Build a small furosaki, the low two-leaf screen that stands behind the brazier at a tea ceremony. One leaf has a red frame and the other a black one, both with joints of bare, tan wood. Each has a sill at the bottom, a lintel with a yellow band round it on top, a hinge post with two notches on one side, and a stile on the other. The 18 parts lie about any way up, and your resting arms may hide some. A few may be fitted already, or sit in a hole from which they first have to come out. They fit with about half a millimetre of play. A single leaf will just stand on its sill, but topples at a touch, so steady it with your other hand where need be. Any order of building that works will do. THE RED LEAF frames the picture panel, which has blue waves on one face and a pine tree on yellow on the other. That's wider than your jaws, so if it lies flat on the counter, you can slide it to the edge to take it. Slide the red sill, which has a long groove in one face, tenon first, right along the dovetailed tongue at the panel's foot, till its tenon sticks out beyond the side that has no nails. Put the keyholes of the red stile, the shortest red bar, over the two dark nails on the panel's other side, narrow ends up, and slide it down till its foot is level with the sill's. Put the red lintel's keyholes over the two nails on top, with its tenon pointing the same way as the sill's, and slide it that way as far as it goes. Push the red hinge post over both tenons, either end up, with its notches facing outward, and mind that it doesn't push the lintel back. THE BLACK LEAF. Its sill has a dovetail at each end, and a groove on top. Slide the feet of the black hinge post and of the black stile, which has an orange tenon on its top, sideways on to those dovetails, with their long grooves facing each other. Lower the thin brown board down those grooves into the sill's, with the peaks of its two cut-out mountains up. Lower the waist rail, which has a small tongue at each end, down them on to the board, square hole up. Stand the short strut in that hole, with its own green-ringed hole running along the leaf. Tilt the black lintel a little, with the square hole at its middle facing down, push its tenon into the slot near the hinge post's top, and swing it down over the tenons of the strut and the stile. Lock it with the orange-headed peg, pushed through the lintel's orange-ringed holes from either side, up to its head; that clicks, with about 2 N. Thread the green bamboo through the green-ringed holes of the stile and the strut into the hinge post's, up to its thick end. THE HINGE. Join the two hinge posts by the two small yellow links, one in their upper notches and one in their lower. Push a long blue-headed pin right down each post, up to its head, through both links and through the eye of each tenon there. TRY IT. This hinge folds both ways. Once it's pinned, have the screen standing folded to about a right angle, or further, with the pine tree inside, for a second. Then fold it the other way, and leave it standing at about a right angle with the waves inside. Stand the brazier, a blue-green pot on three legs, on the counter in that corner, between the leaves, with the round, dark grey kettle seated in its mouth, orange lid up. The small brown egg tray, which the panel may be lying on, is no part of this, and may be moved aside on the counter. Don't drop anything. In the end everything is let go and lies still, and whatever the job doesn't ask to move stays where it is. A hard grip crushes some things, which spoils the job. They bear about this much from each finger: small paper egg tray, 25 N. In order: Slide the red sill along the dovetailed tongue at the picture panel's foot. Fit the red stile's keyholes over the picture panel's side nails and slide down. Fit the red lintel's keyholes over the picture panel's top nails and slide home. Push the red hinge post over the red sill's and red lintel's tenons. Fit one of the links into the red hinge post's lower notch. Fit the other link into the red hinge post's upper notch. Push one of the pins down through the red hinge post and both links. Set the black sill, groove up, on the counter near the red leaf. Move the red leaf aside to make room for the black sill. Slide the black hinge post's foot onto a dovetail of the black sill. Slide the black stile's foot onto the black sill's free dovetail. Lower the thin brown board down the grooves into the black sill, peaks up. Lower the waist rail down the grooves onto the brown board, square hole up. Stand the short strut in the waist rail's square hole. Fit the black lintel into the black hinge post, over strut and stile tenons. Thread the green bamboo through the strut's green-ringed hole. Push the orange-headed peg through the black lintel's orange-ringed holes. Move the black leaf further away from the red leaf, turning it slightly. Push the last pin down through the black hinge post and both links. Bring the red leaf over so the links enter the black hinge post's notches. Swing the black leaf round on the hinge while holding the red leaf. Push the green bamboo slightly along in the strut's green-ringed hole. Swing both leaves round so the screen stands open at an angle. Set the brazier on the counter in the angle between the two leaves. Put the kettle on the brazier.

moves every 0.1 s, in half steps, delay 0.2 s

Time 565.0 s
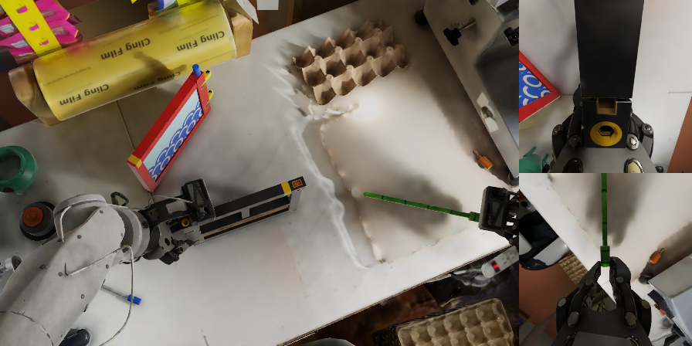C572 R603751313452585521518487597014e627642245 L471753305544588518536501407019e435647234

R487488503504496501490
hold
hold
hold
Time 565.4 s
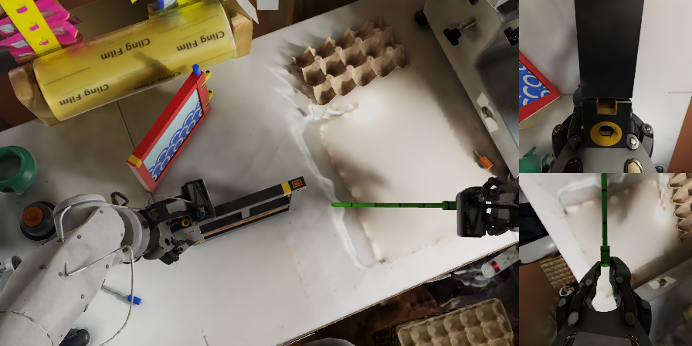C572 R591742315448582524503474596014e628642239 L471753305544588518536501407019e435647234

hold
R495500511504494499490e504506509
R479502540511480496490e515522534
R454500578521464498490e527544565
R436498603526458502490e533564581
R436494607530464504490e532574579
R447492593527474508490e527570561
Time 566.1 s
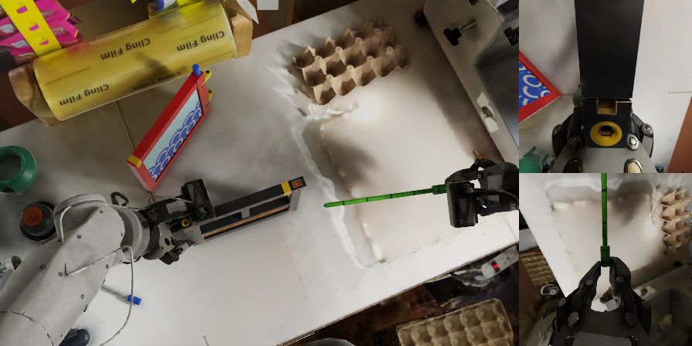C572 R586741326446581523486464592014e631647246 L471753305544588518536501407019e435647234

R466494560517486508490e518550539
R486498526505496505490e509524516
R495500505
hold
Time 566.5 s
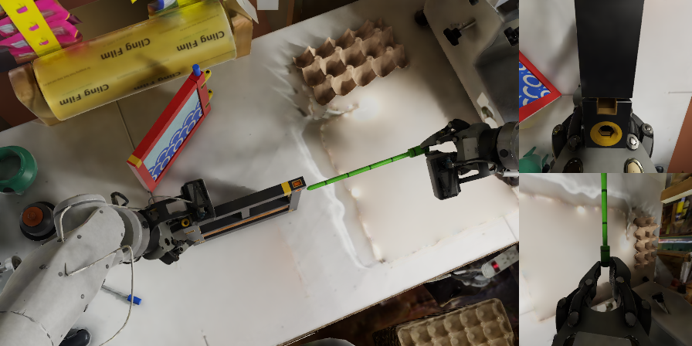C572 R578740342439575526473450582014e636658257 L471753305544588518536501407019e435647234

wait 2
R494500499
R489500495
R491502496
R491502496
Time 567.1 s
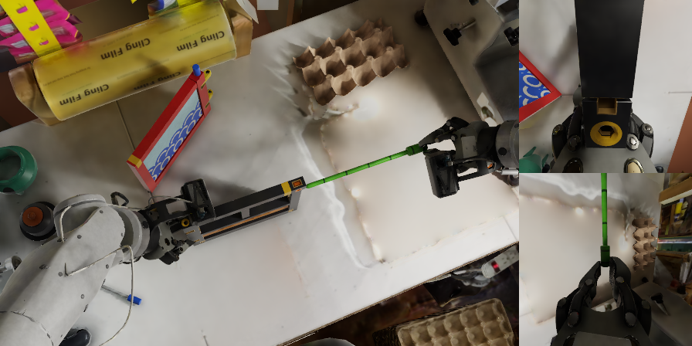C572 R577740342439574526474449582014e636659258 L471753305544588518536501407019e435647234

R488500497
R491500496
hold
hold
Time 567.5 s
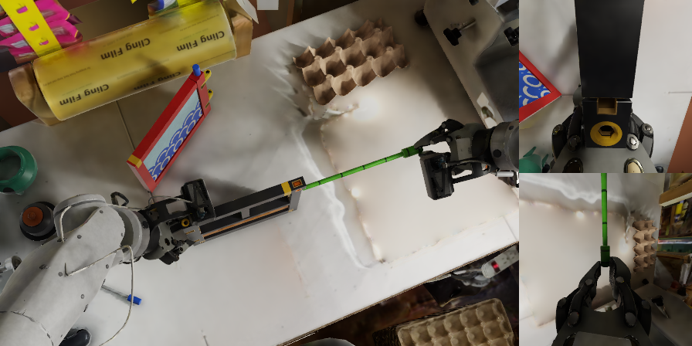C572 R575740341438574526474450582014e636659258 L471753305544588518536501407019e435647234

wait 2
R498502500
R494504499
R490504498
R486502497
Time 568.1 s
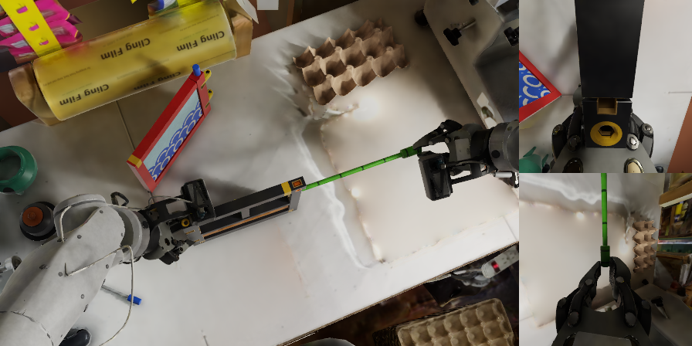C572 R574740341439575526474449582014e636659258 L471753305544588518536501407019e435647234

R487500495
R487500495
R493500496
R495500497
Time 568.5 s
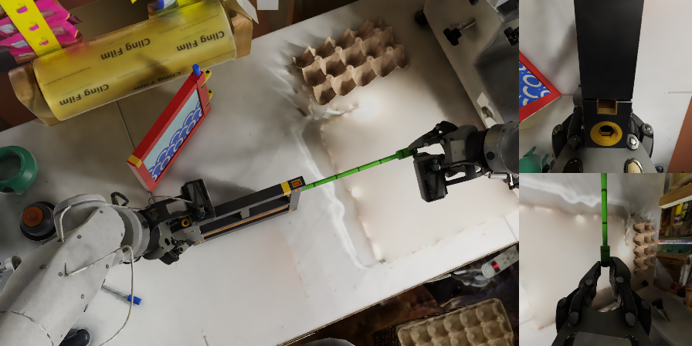C572 R572741341439575526474449582014e636659258 L471753305544588518536501407019e435647234

R497500497
R497500497
R497500497
hold
R487496495
R477494491
R468494487
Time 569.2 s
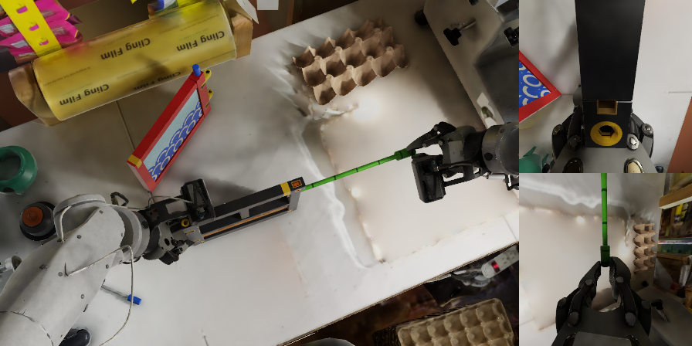C572 R572741340439575526474450582014e636659258 L471753305543588518536501407019e435647234

R464496486 L506498501
R459496483 L506498501
R455496480 L506498501
R452496475499494506490 L508498500
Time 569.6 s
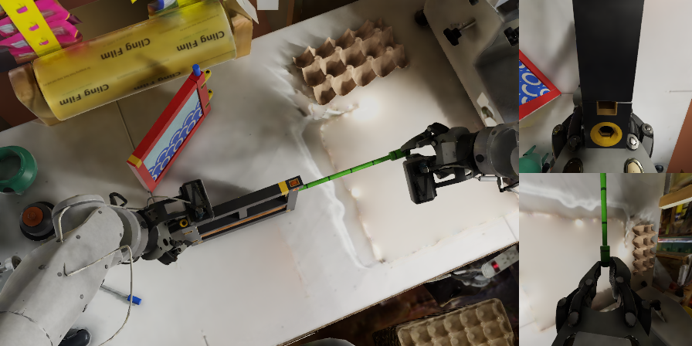C572 R569740340441576528474449582014e635658258 L470753305543589518537501407019e435647234

R451496473499494506490 L510496500
R451498473497496505490 L512498501
R447496472497494505490 L514498501
R447496470496492507490 L514496501
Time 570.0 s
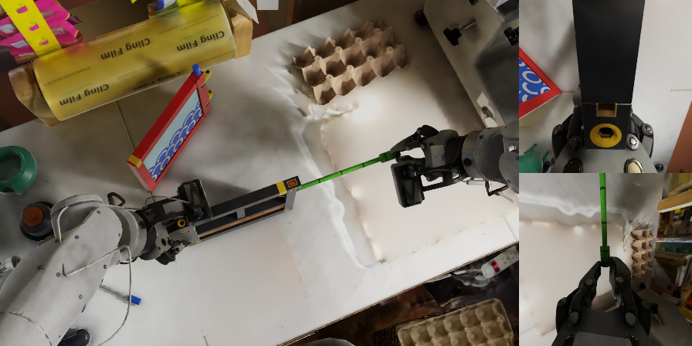C572 R564740339442576530474448582014e635658259 L469753305542589518537501407019e435646234

R444496465494492509490 L516496500
R443496463494492509490 L520498500
R447494462494492509490 L525498499
R445494459494492511490 L525496499
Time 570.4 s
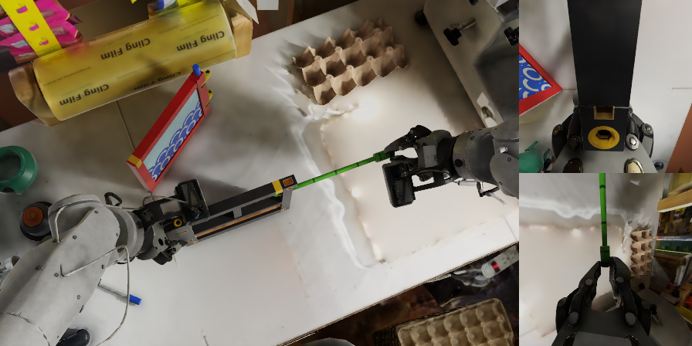C572 R562741340443576531474448582015e634658260 L468753305541589518537502407019e435646234

R440494458494490511490 L525496499
R436494457494490511490 L527496500
R432494456494490511490 L527496500
R430494456494490511490 L527496500
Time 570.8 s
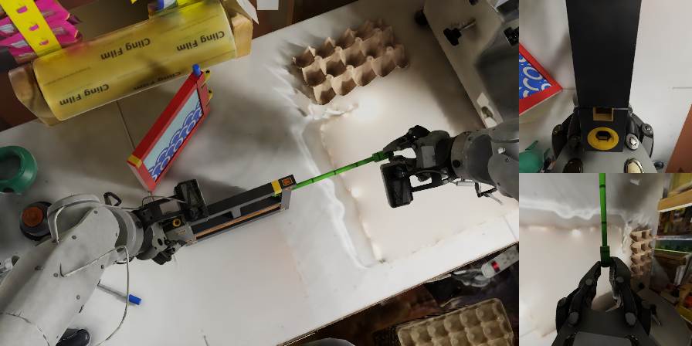C572 R562741340444577531474448581015e634657260 L467753305541590518537502407019e435646234

R432494456494492511490 L529496500
R432494456494492511490 L529496500
R432494456494490511490 L529496500
R432494454494490511490 L529496500
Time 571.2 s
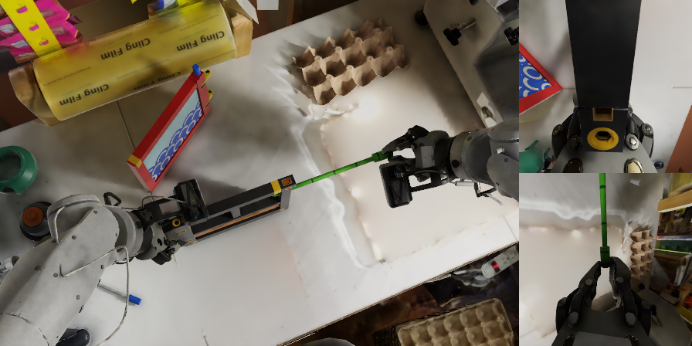C572 R561741340444577531475448582015e634657260 L467753305540590518537502407019e435646233

R432494454494490511490 L529496500
R432494456494490511490 L529496500499502494490
R434494457494490511490 L529496500499502494490
R434492455494492511490 L529498500499502494490
R436492455494492511490 L531496501499502494490
